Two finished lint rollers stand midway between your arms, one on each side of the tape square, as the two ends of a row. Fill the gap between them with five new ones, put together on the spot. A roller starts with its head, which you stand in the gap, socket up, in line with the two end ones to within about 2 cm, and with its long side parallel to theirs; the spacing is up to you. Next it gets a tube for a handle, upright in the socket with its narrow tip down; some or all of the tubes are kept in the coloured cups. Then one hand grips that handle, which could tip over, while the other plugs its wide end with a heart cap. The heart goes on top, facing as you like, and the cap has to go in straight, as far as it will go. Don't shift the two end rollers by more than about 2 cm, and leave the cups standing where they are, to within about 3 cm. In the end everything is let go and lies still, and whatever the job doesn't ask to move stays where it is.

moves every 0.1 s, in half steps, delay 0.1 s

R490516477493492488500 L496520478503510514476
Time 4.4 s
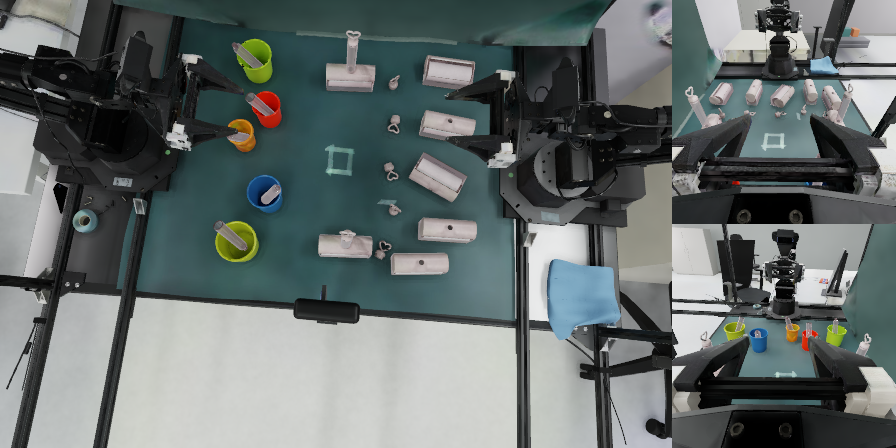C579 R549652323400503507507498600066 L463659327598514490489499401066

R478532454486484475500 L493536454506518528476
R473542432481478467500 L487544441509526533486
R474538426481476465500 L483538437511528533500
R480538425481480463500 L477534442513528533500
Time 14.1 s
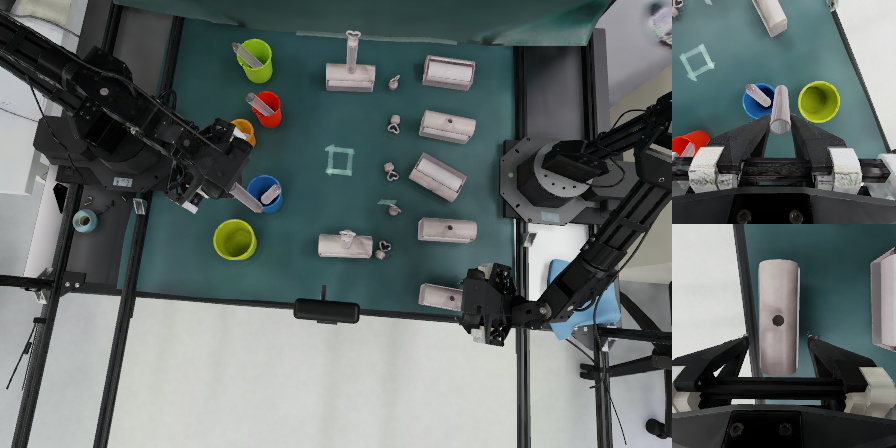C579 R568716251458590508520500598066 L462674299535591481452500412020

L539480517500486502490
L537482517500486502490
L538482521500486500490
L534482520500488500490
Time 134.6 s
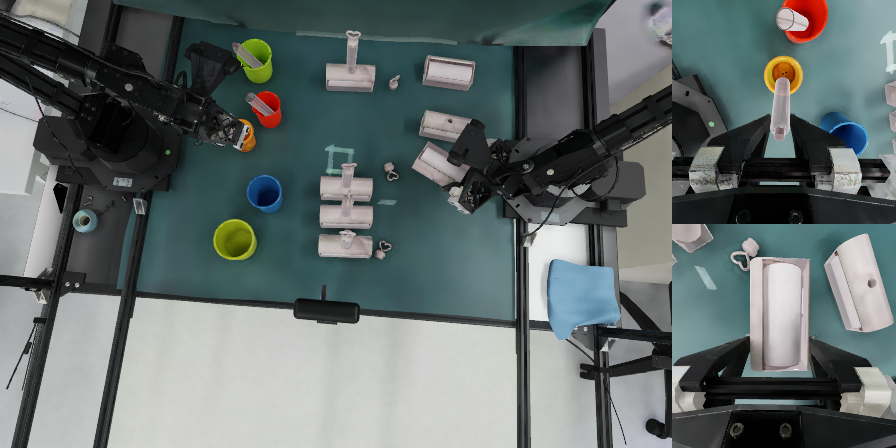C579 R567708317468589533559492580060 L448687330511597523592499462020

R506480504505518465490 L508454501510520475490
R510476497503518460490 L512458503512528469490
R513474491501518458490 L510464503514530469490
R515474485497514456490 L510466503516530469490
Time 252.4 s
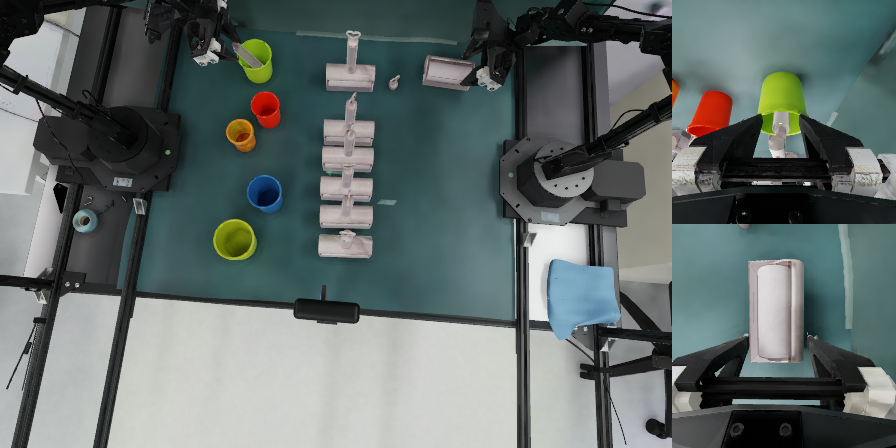C579 R579717383451587508518501598065 L450704387543590498507498600040

R492512497 L508494501
R490514501 L506494502
R492512503 L504494504
R494506498 L502496502
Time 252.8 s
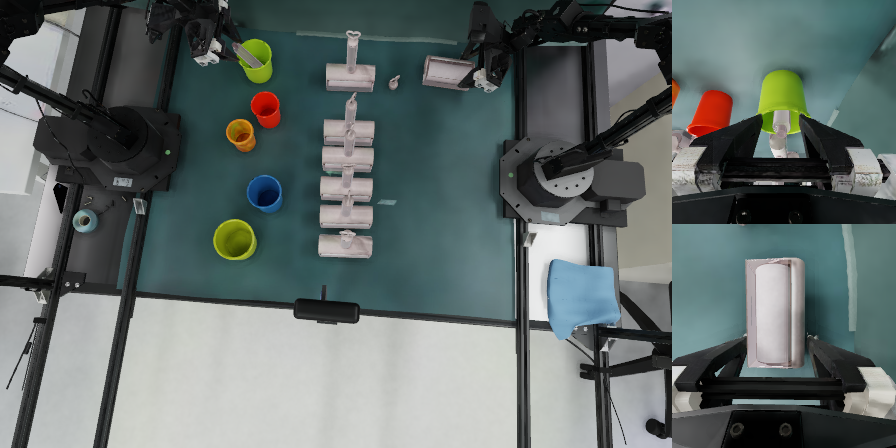C579 R578720384451587507518502598065 L450703387544590498509497600040

R494502498
R496500498
R494502496
R496500498
R496500496
hold
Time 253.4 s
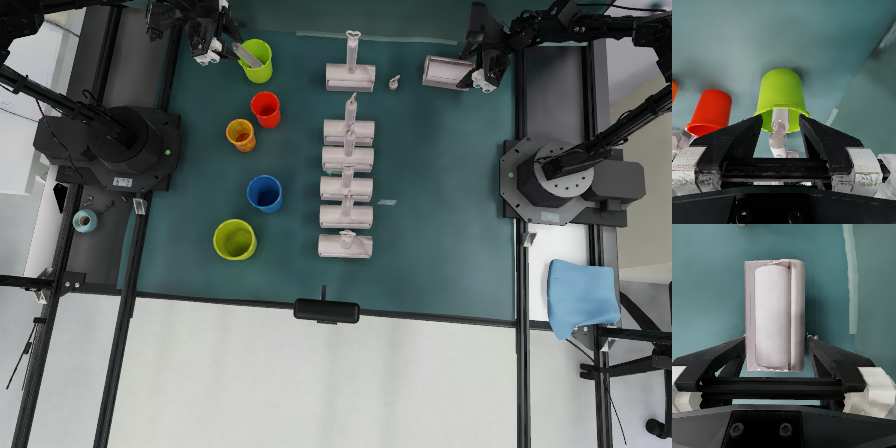C579 R577720384451587507517502599065 L451703388544590499509497600040

hold
hold
hold
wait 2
R500500500500500500460 L500500500500500500460
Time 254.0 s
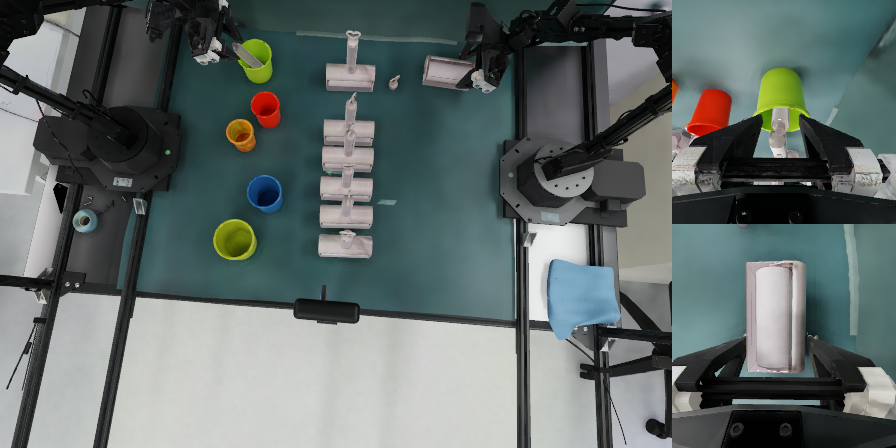C579 R577720383451587507516501599065 L451703388544590499509497600040

R500500500500500500460 L500502500498500500460
R502500502500502500460 L502500500500500500475
R500500500500500500460 L500500500500500500482
R500500500500500500460 L500502498498500500482
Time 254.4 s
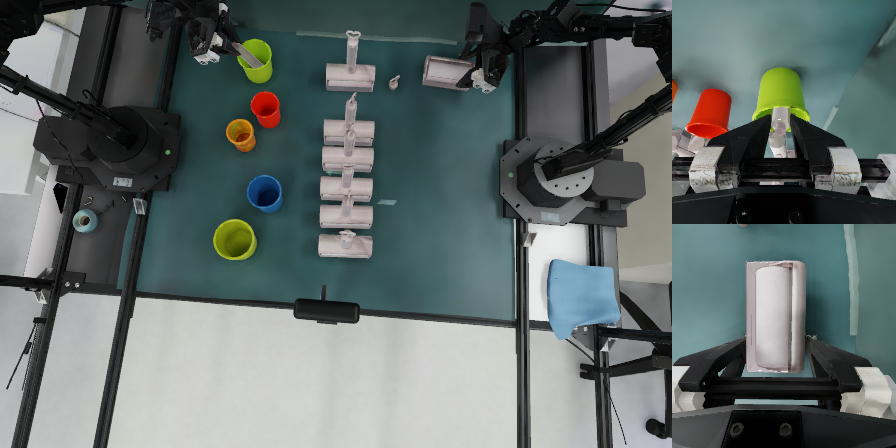C579 R577720384451587507517501599061 L451703388544590499509497600020

L500502500498500500482
R496458494498498500490 L480458500
R491416487496496500490 L460414501
R475404460490482499490 L454390502504500500490
R463416433484470495490 L458390501506502500490
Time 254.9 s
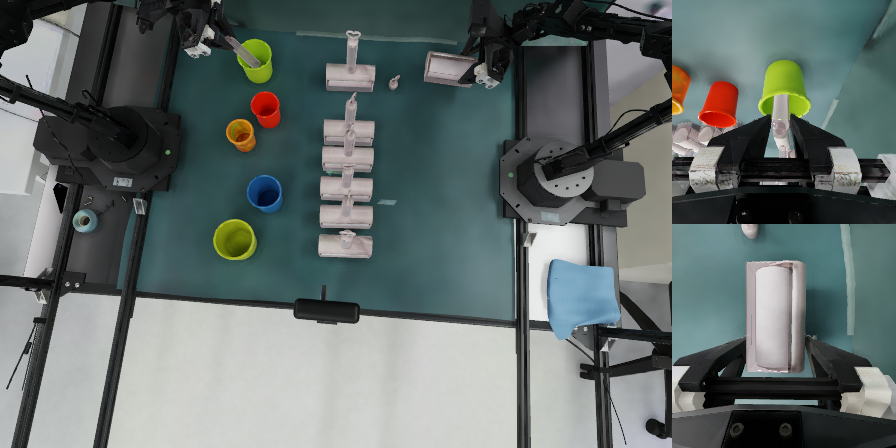C579 R575710381451587503514505599061 L447691387544590498511497599020

R468436420481468489490 L477424494510510499490
R476446424483470487490 L491458489516516499490
R485454439485476487490 L497480488516516499490
R495456440487478483490 L503486484518520499490
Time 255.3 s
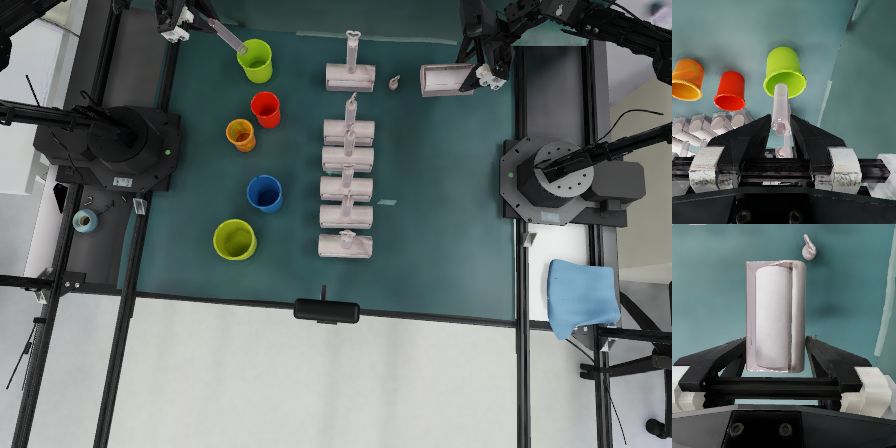C579 R570701367458589483497517599061 L444681386546589502519488597020

R503452438487478481490 L504494478520524498490
R504456444489480481490 L504500478518522499490
R512462441490480475490 L502500476522524498490
R517468439490480469490 L504498474524530498490
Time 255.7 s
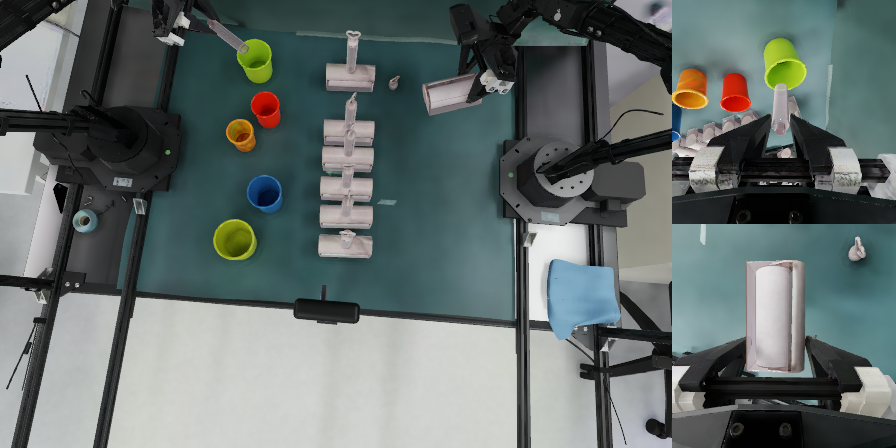C579 R571694356473592471488526596061 L445678382548587507532475591020

R516490441491476465490 L506496471528534498490
R512510447493476462490 L504498470528532498490
R515524455497476460490 L504500470530532498490
R515526459499476458490 L502498472530532498490
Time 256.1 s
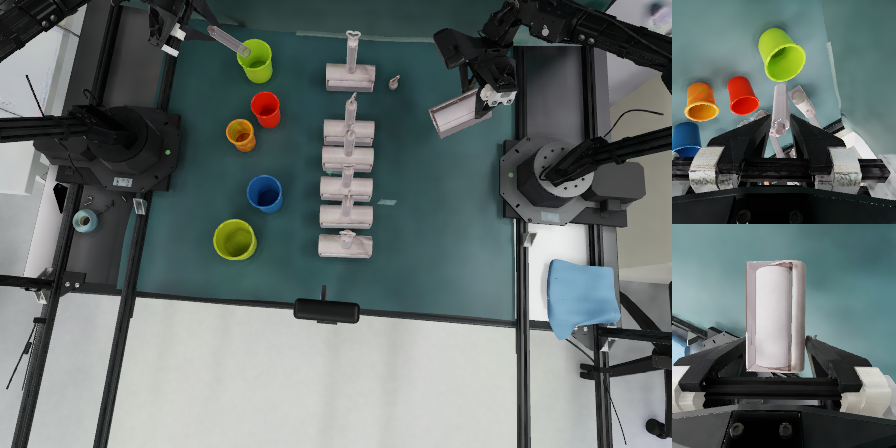C579 R574695345498594465481534592061 L446676377552584513549458577020

R517524465503476458490 L502500472530532498490
R518522467505476460490 L502500474530532500490
R518520473509476459490 L502500474530532500490
R518518475511476461490 L502502472530532500490
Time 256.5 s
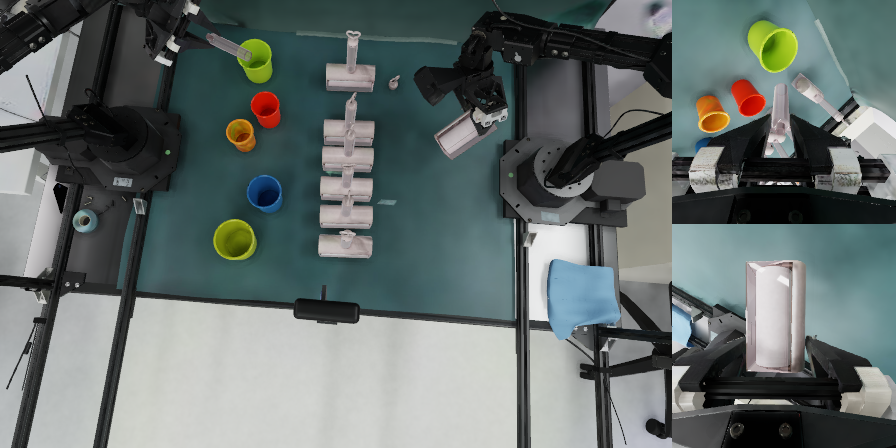C579 R577699339527591469477537590061 L447674372557580518562444555020

R517514481515476463490 L502502474530530498490
R517512483517476463490 L504502474532532498490
R517508487519474464490 L506500475532532498490
R513506491523474466490 L510502473532532498490
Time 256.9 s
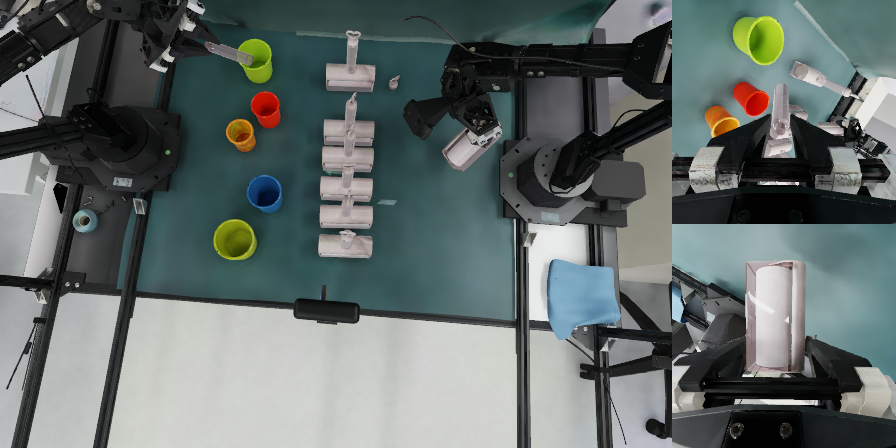C579 R580701335550585483472534590061 L447672367564574522568433529019

R512504493526474468490 L510500473532530498490
R508502495528474470490 L510500475532530498490
R506500498530474472490 L510498475532530498490
R504498498532472473490 L508500475532530498490
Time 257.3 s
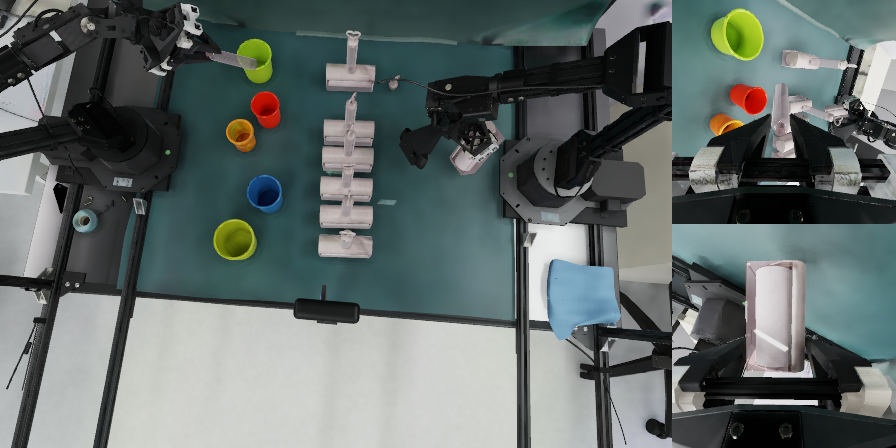C579 R581702333565576505464525590061 L449671362570567523569427502019

R500496500534472477490 L506500473534530495490
R496494500535472479490 L506502473534528495490
R492492501537470483490 L508500473534528493490
R490490499537470485490 L508500473534530493490
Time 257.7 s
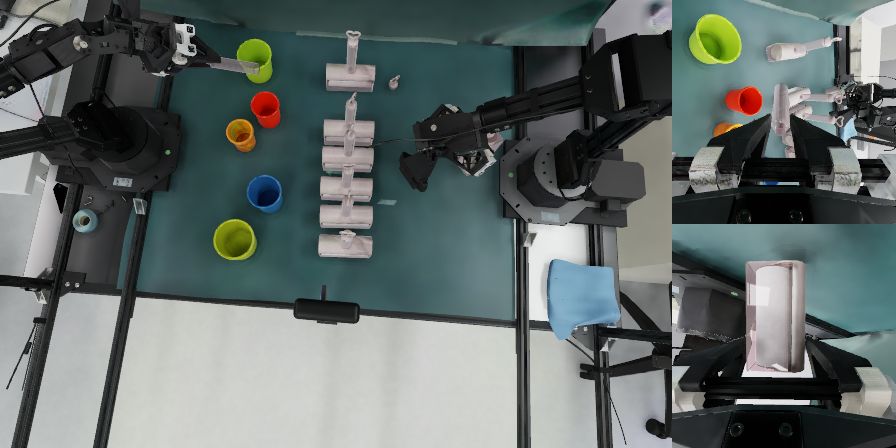C579 R581701332571564531451513586061 L450669356578558523562426474019

R486490497537470489490 L506498475534528493490
R484488497537470491490 L504498476534526493490
R488490499526480494490 L504500472534526493490
R494492502514490497490 L504498472535526491490
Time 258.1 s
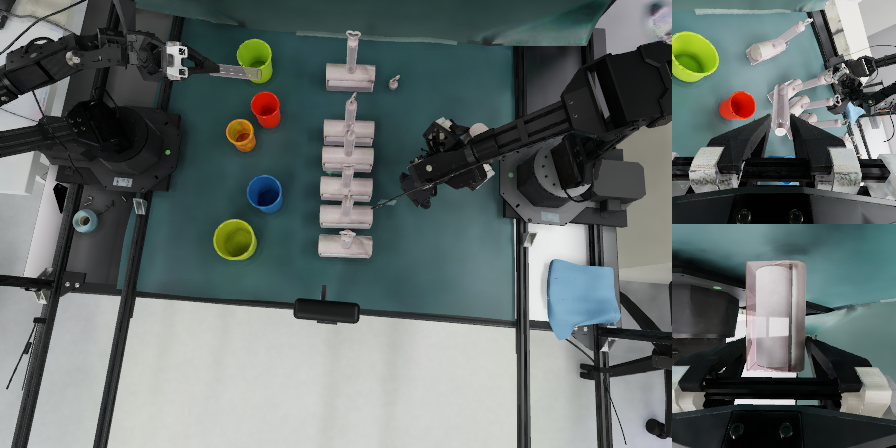C579 R578700331566552553437500578061 L450666351585548520551431448019

R498496506506498498490 L508500475535526491490
R500496506 L512500479535524491490
R500496506 L517500481535522489490
R500496506 L518500477535522489490
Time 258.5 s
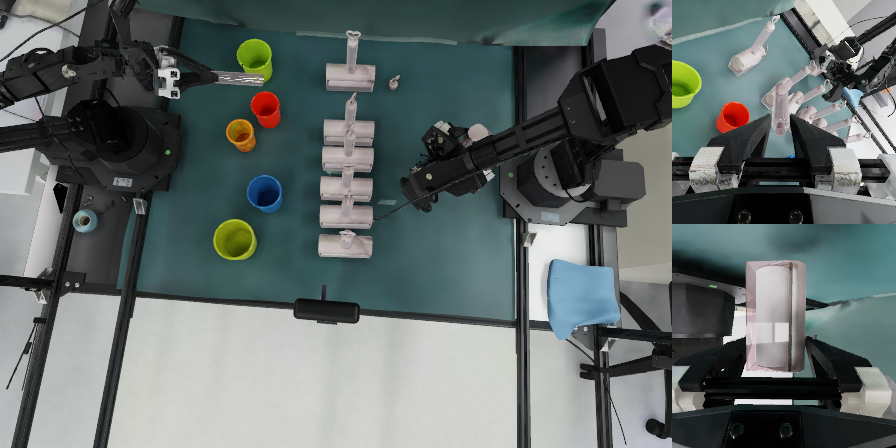C579 R578700331566551555437499577061 L451665346591537516536443427019

R500498504 L516502475535522489490
L516500475537522487490
L514498473539520487490
L512498473537520485490
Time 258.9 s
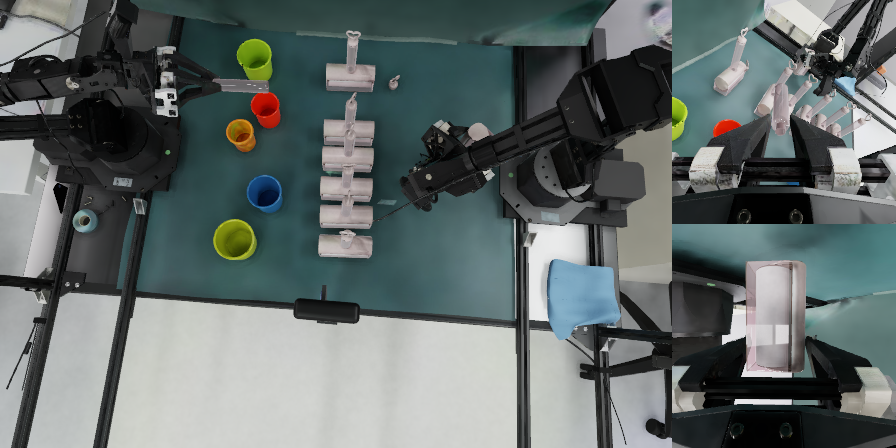C579 R578699331566550555437499577061 L453663341596525510520458412019

L510496469537520485490
L508496467537520483490
L506496469535518483490
L504498472531516486490
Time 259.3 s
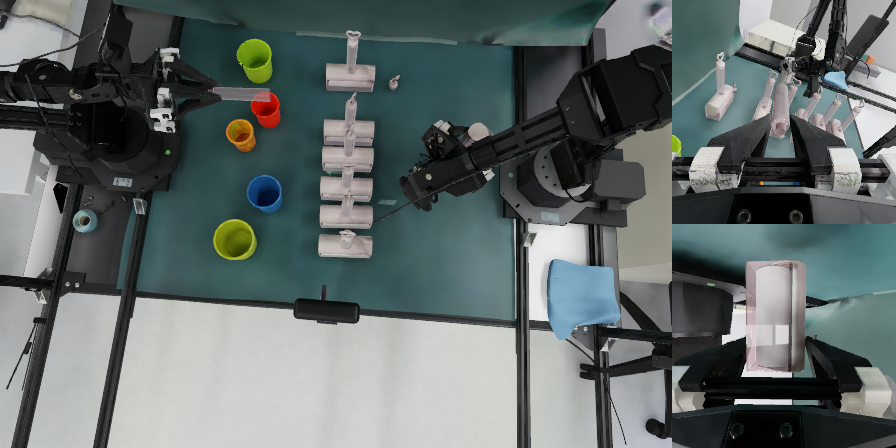C579 R578699331566550555437499577061 L454661335599512502504477403019

L504500478525512488490
L503502482519510491490
L501504484517508493490
L501504486515508493490
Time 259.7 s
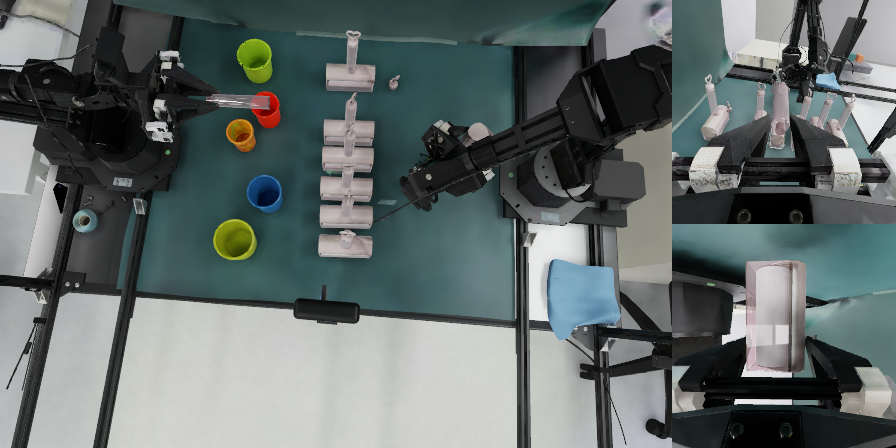C579 R578699331566550555437499577061 L454659332600504496496489401019

L501504486515508493490
L501504484515508493490
L503506490512506497490
L504510494506502500490
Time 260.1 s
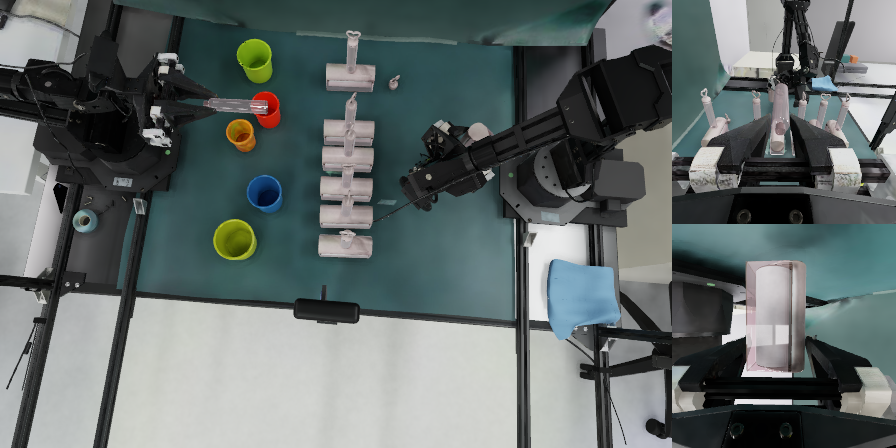C579 R578699331566550555437499577061 L453658329600499492492498400019

L504512500
L504512500
L504512500
L504512500
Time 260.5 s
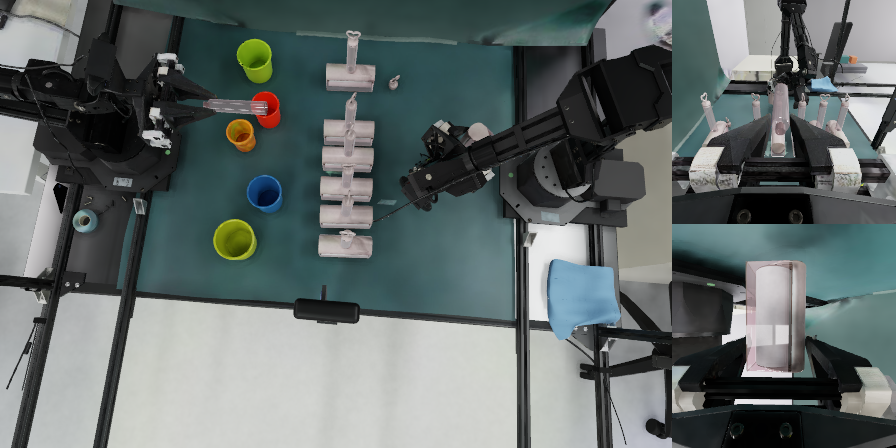C579 R578699331566550555437499577061 L453658329600498492492499400019

L506510500
L504508500
L502504500
hold
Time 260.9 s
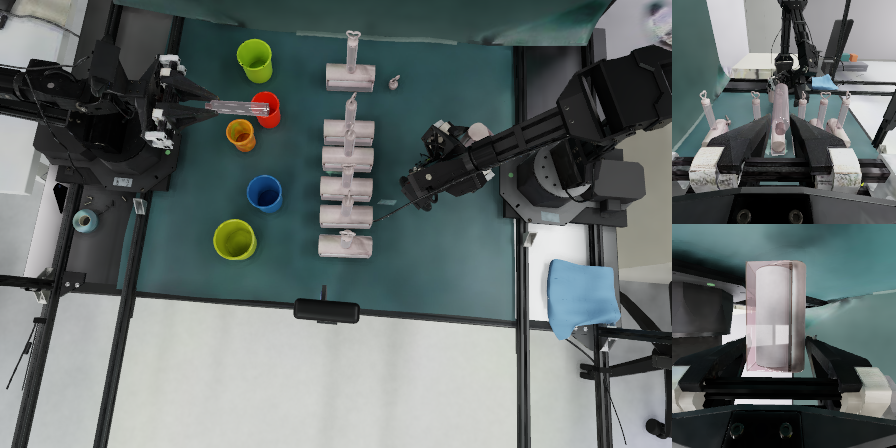C579 R578699331566550555437499577061 L454659329600499492492499400019

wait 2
R500510502
R500518502
R500522502
R502522500
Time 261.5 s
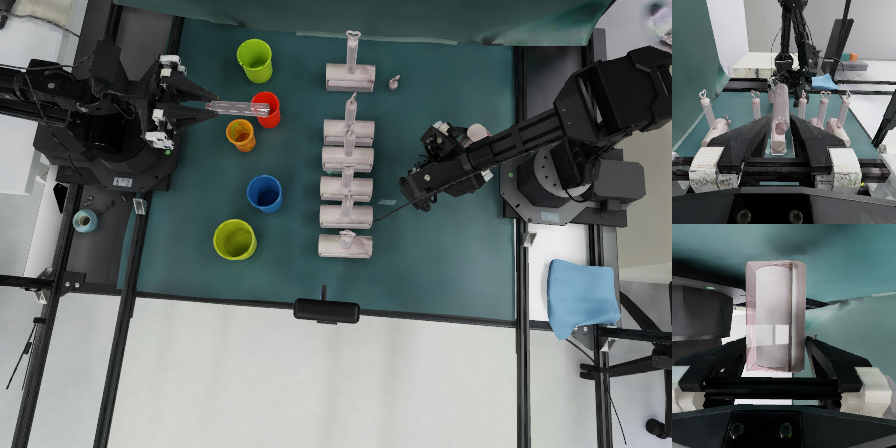C579 R578701332566550555437498577061 L454659329600500492492499400019

R502520502
R504520502
R504518502
R506516502
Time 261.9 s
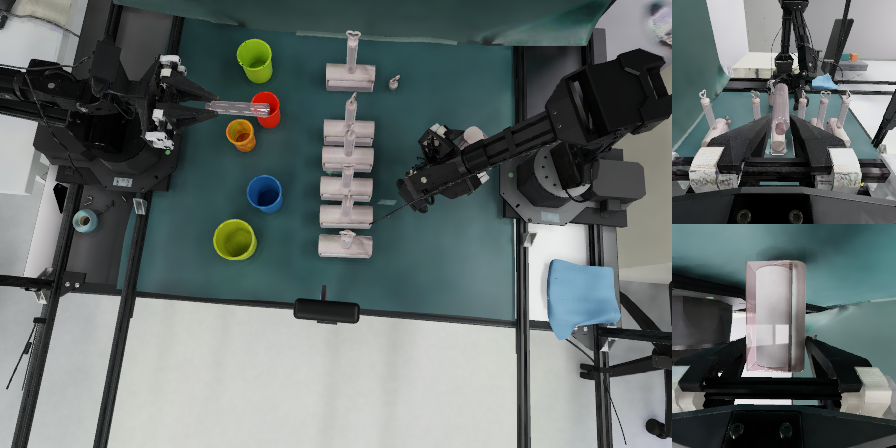C579 R577704332566551555437498577061 L454659329600500492492499400019

R506510502
R508506501
R508504501
R508502501
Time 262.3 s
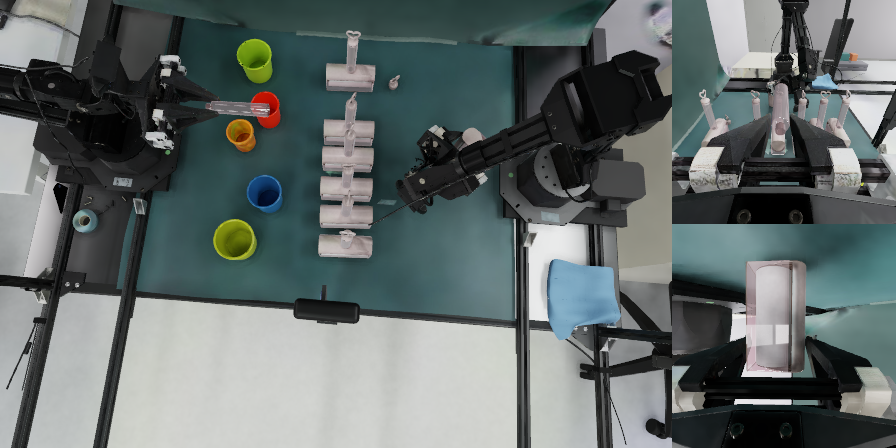C579 R577705332566550556436498577061 L454659329600500492492499400019

R508502501
R508502501
R506502500
hold
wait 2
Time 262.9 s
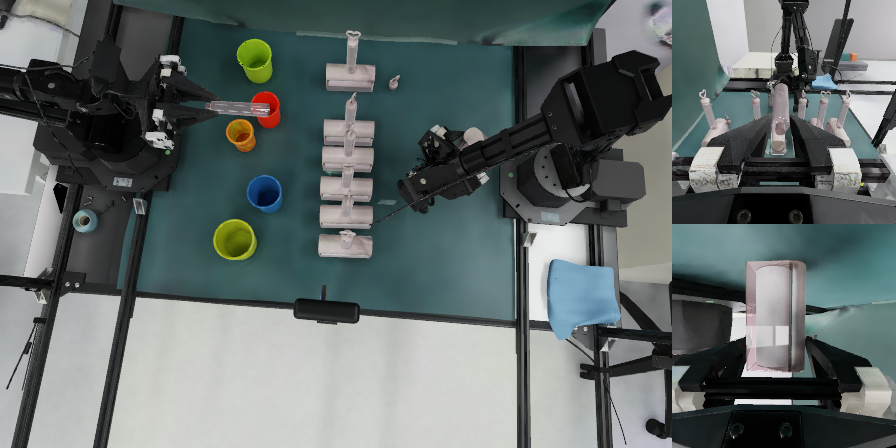C579 R578705332567550556436498577061 L454659329600500492492499400019

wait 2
R500502500500500500514
R500500500500500500506
R498500500500500500505
hold
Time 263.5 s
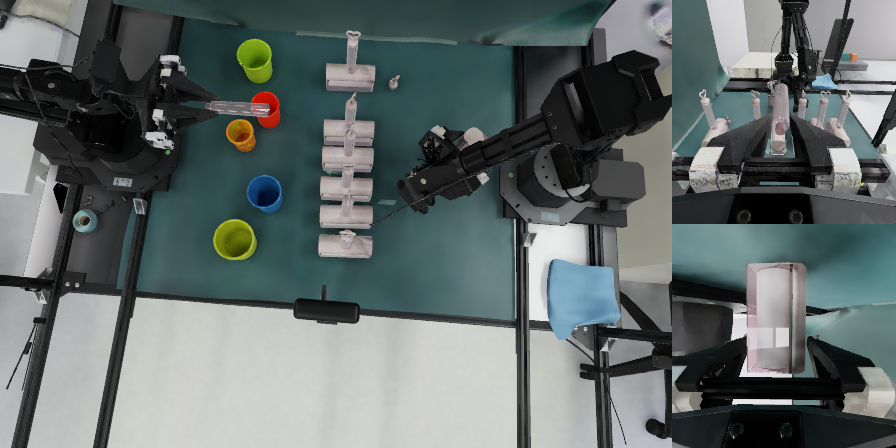C579 R578706332566550555437499577065 L454659329600500492492499400019

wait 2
R487490493
R477484486
R464478475
R457472467
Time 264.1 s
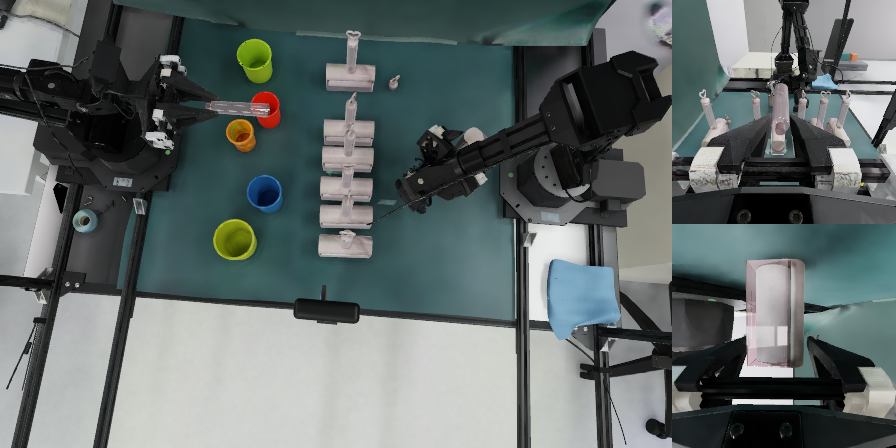C579 R576704330567549555438498578065 L454659329600500492492499400019

R464460469498504500500
R474448474498512502500
R493432486498526504500
R508416499498536506500
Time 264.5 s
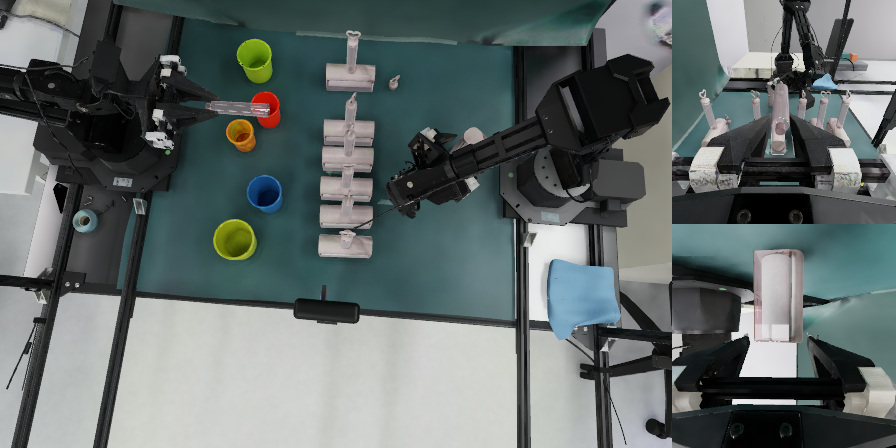C579 R572696326571549551443498582065 L454659329600500492492499400019

R519406509499544508500
R523402506499544508500
R519426507497544508500
R513450507496544506500
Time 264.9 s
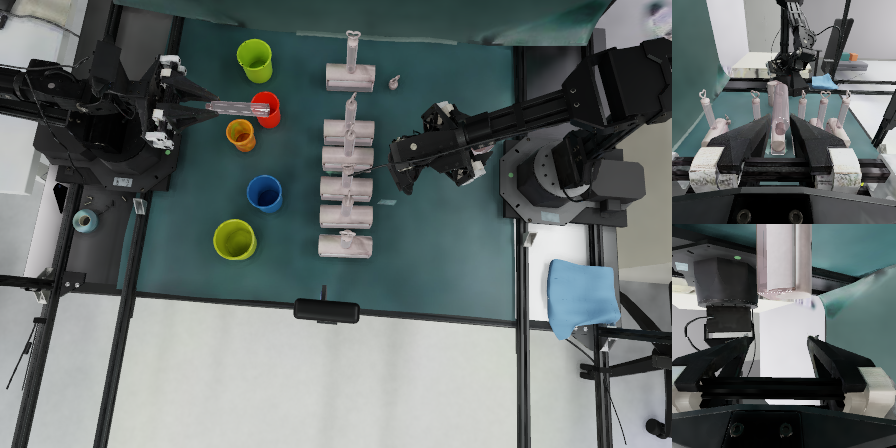C579 R576681328581550530467497594065 L454659329600500492492499400019

R503486508496544506500
R493512511496544506500
R487526511496544506500
R485532513498544506500
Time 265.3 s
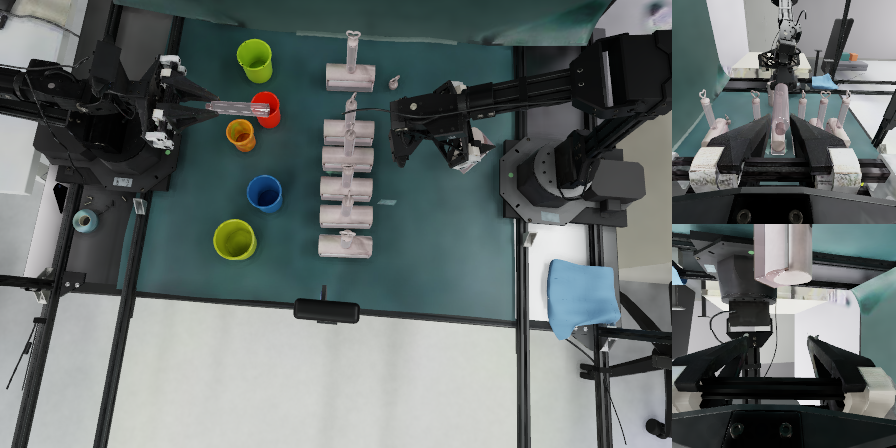C579 R577682330585552506494498600065 L454659329600500492492499400019

R483534513498544504500
R483534513498544504500
R483532513498544504500
R481532515498544504500
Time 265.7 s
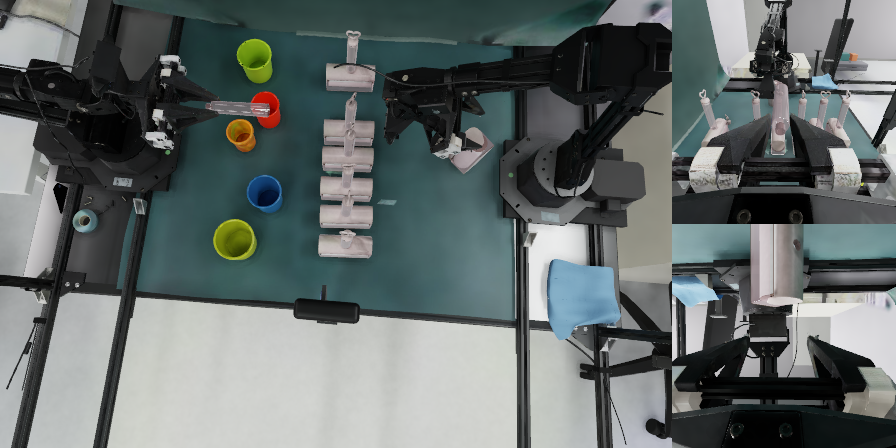C579 R575688332583553483521498598065 L454659329600500492492499400019

R481530517498544502500
R481530517498544502500
R481530517498544502500
R479528520498546502500
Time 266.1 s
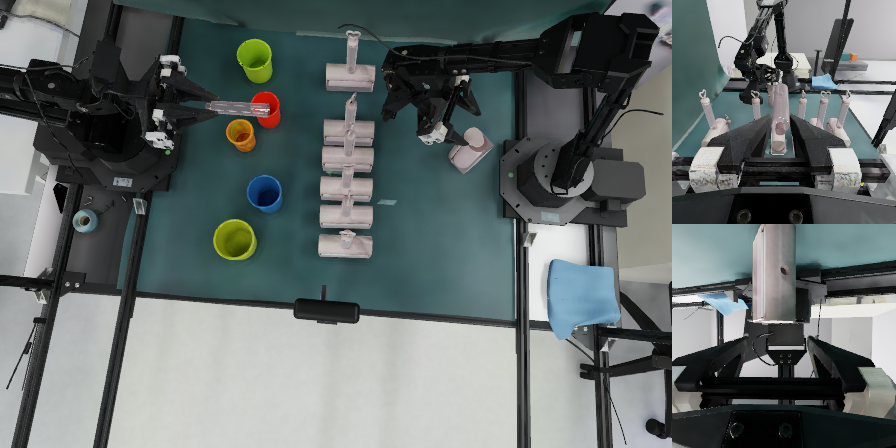C579 R574694335576552461547498588065 L454659329600500492492499400019

R481526519498542502500
R483522519500536502500
R485518515500528502500
R487510509500518502500
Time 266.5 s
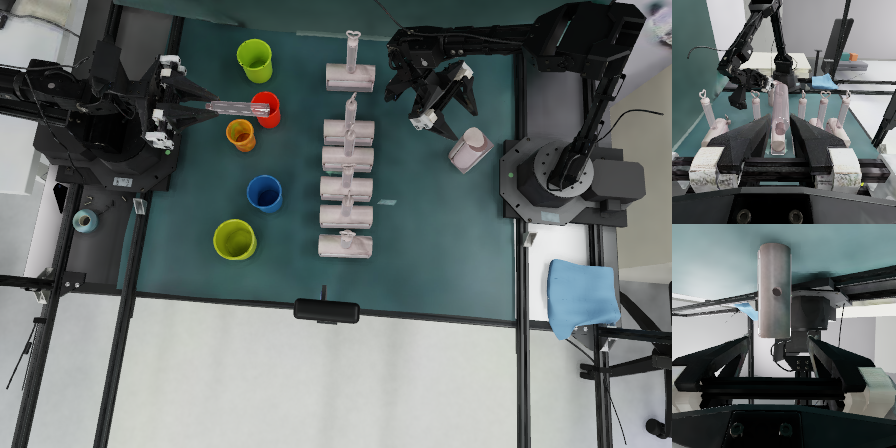C579 R572698339566551445565498576065 L454659329600500492492499400019

R488506507500514502500
R488506507500516502500
R487508511500518502500
R489510513500520502500
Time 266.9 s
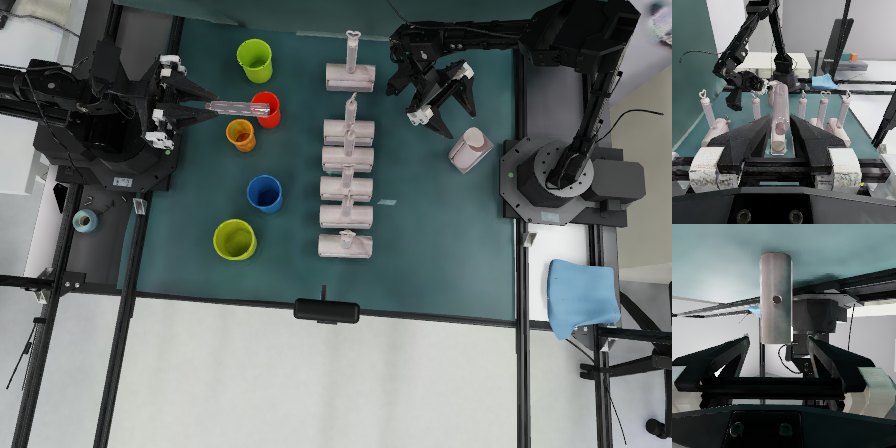C579 R571700340561550439572497569065 L454659329600500492492499400019

R489510511500518502500
R488504507500512502500
R490500505500506502500
R492498503
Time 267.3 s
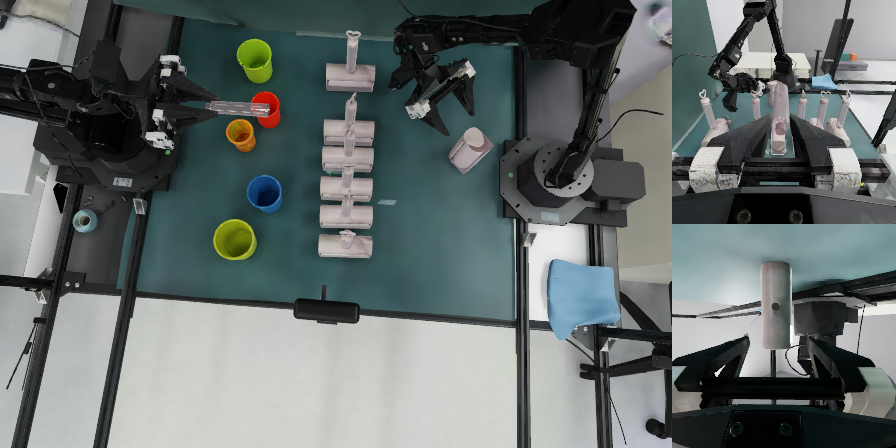C579 R571701341557549434577497564065 L454659329600500492492499400019

R494498500
R492496501
R494496500
R496498500
hold
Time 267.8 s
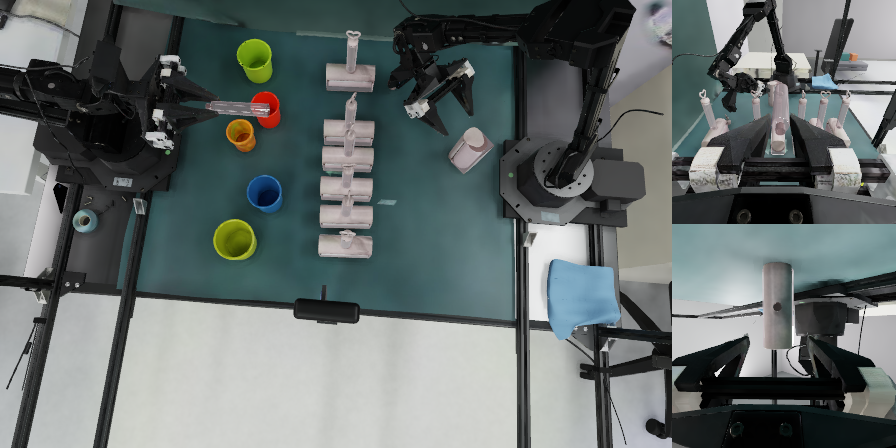C579 R570701341556549434577497563065 L454659329600500492492499400019

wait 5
R511510487
R522518474
R526518472
R524514472
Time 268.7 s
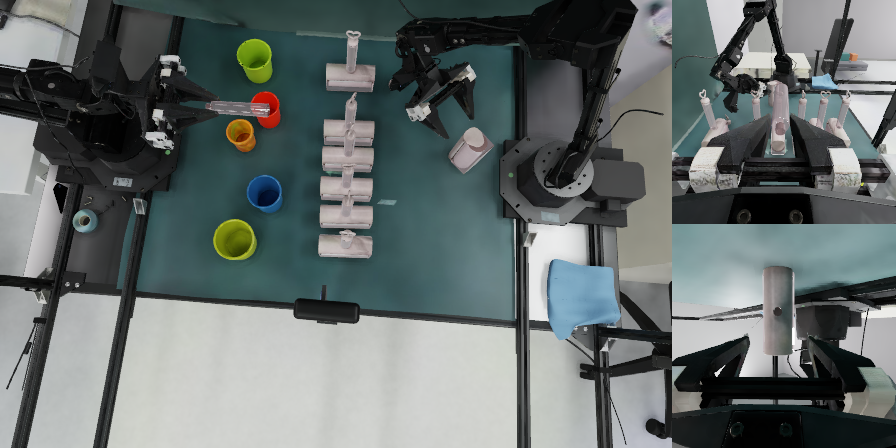C579 R572704339555550433578497562065 L454659329600500492492499400019

R522512472
R520512474
R518510477
R516508479
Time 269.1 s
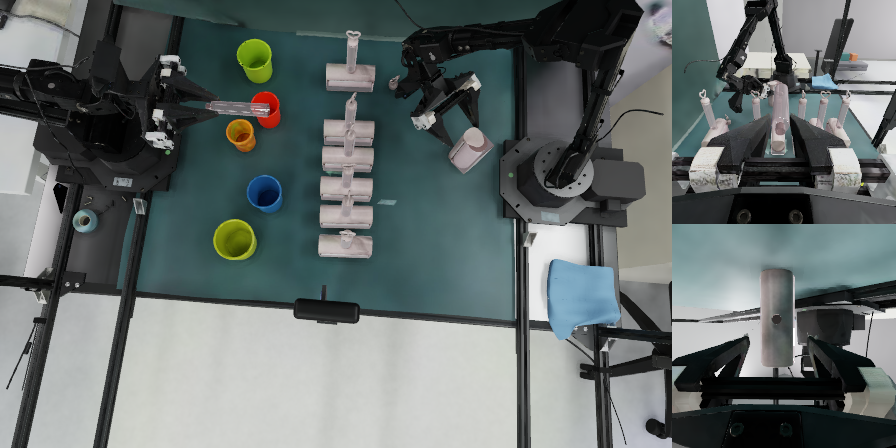C579 R575706336555551433578497562065 L454659329600500492492499400019

R517508481
R511506485
R511504483
R511504481
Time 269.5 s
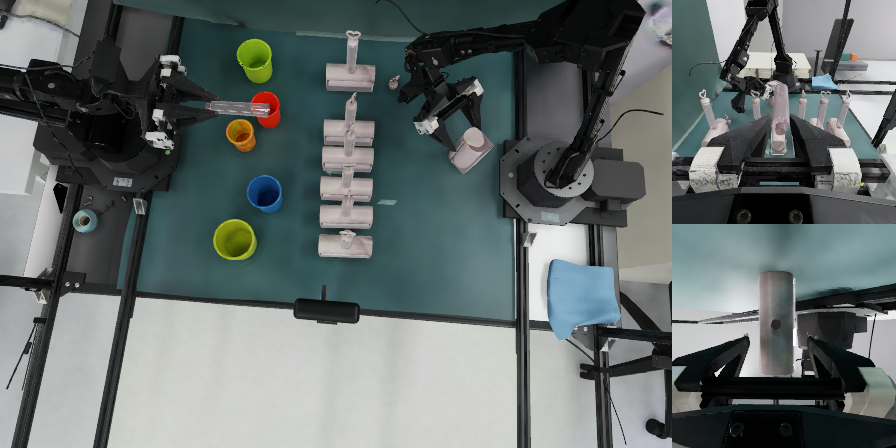C579 R576707334555551433578497562065 L454659329600500492492499400019

R511504483
R509502487
R505500492
R505498492
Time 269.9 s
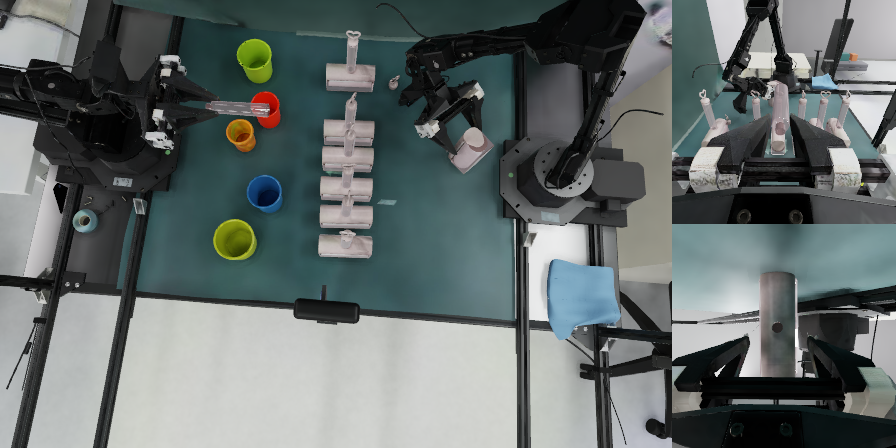C579 R577708333555551434578497562065 L454659329600500492492499400019

R505498492
R506498494
R504500498
hold
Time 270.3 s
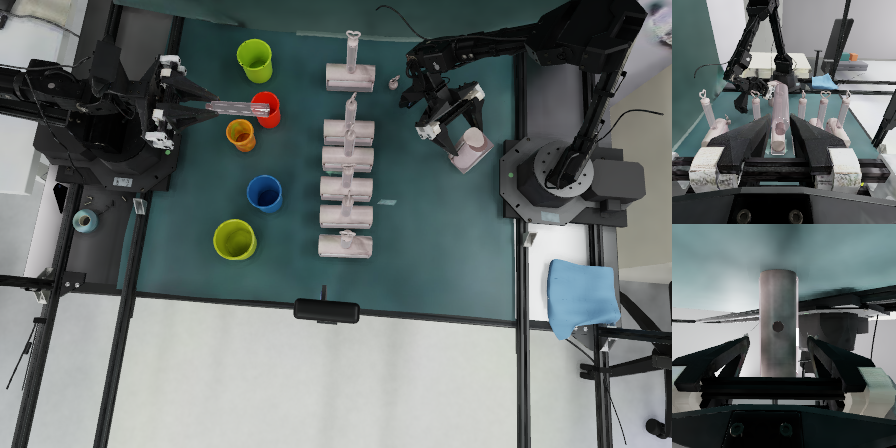C579 R577708332555550434578497563065 L454659329600500492492499400019

hold
hold
R500500500500500500460
R500500500500500500460
R500500500500500500460
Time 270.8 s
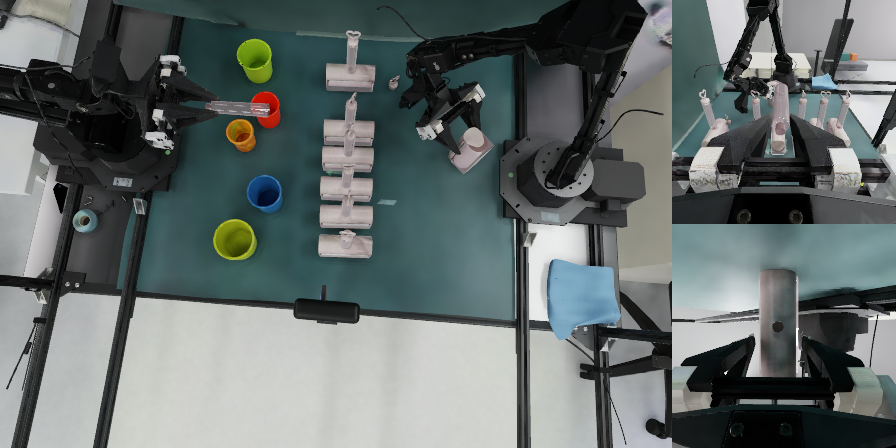C579 R577708332556550434578497563045 L454659329600500492492499400019

R500500500500500500460
R500500500500500500460
R500500500500500500460
R500462500502500504490
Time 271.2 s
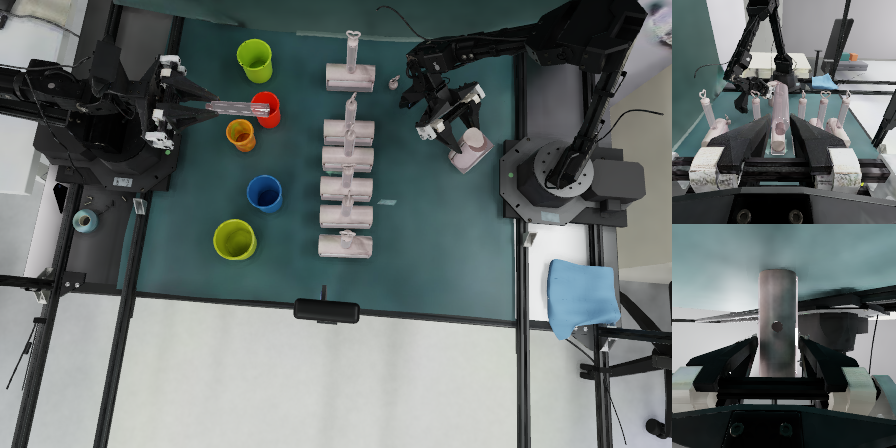C579 R577708332556550434578497563045 L454659329600500492492499400019

R498424500502500506490
R492430503504498520490
R486458503506496532490
R479484508509494541490
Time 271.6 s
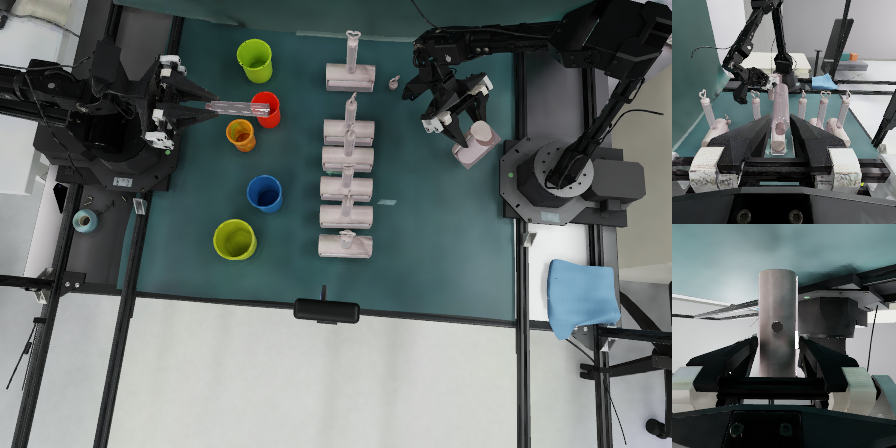C579 R577698332551557436576504565045 L454659329600500492492499400019

R479492510511494543490
R479494510511492543490
R477494512511492543490
R477492512513492543490
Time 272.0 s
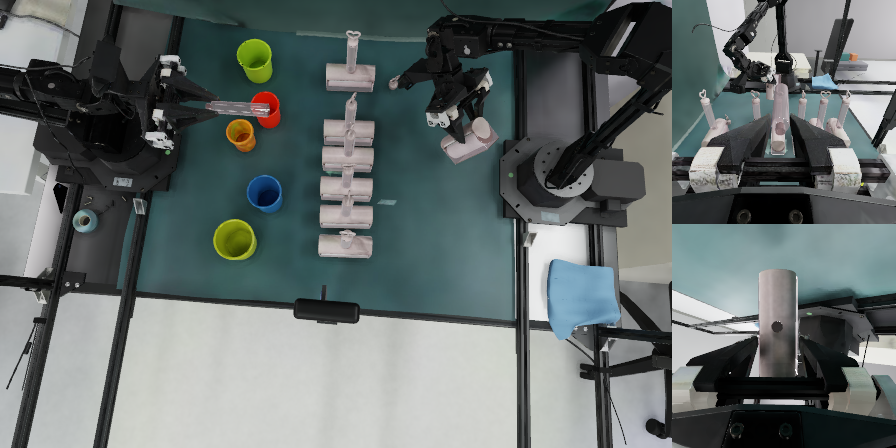C579 R573696333538573443569519570045 L454659329600500492492499400019

R477490512513492543490
R475488516513492541490
R475488516515490541490
R473486518517490541490
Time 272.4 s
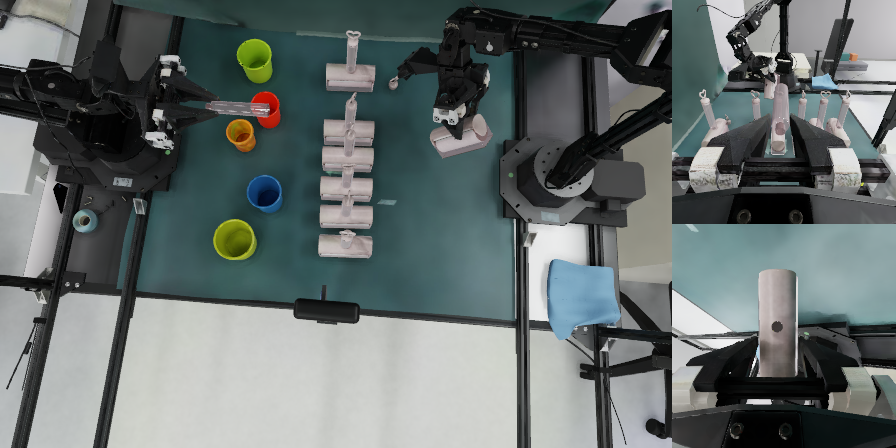C579 R569694335521585452557529577045 L454659329600500492492499400019

R473484520517490541490
R473480520517490541490
R473478520519490541490
R474474522521490539490
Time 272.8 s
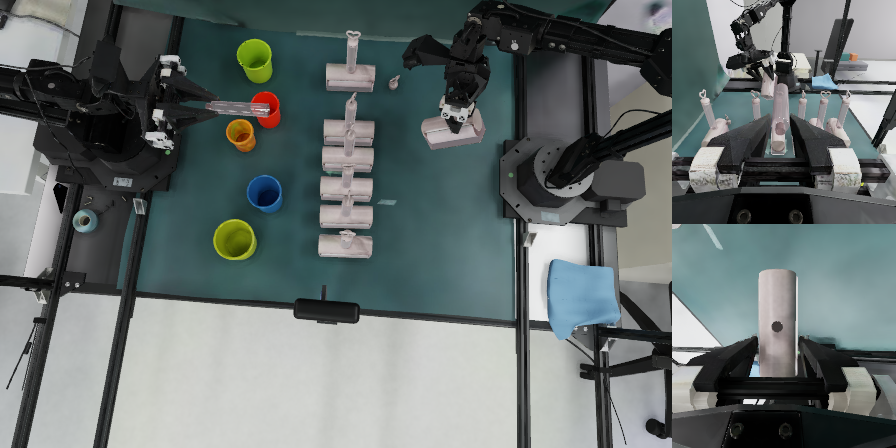C579 R565691338503593463542533585045 L454659329600500492492499400019

R474472522521488539490
R474472522521488539490
R474470522523490536490
R452486534523490536490
